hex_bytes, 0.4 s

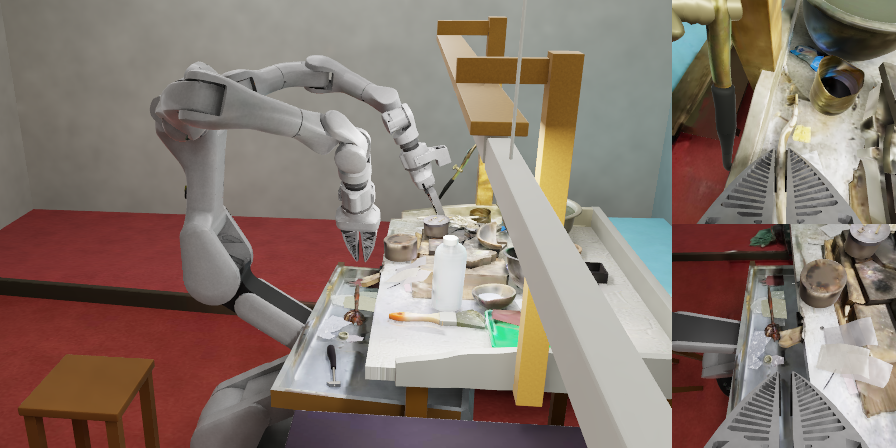R 63 657 1574, 8 91 41, 98 0 -19, 13. L 325 705 2017, 42 91 5, 11 0 -99, 12. Camera 938, 0 34 94, 100 0 0

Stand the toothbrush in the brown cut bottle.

800800800800800800DF67FA7FF807800800800FFF
